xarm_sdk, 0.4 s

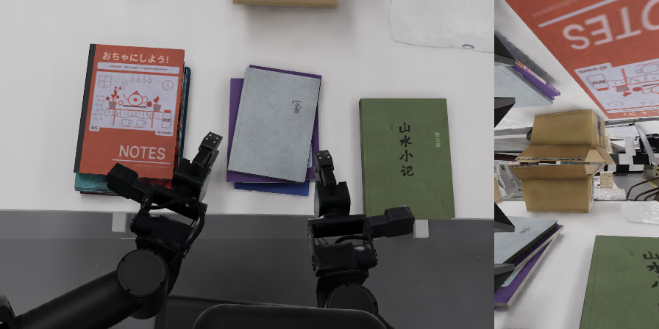R 391 -84 75, 85 16 -50, -50 -9 -86, 33. L 404 120 83, 84 -27 -48, 45 -15 88, 33. Camera 138 31 1152, 22 2 -98, 9 -100 0
right.set_servo_cartesian([391.4, -84.0, 75.0, -120.3, 0.1, -79.0])
right.set_gripper_position(264)
left.set_servo_cartesian([404.5, 120.2, 82.6, 118.6, -0.4, 71.9])
left.set_gripper_position(260)

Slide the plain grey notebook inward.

right.set_servo_cartesian([392.5, -81.9, 75.3, -120.1, 0.0, -78.8])
right.set_gripper_position(269)
left.set_servo_cartesian([410.1, 110.8, 75.5, 119.4, -0.1, 70.8])
left.set_gripper_position(267)
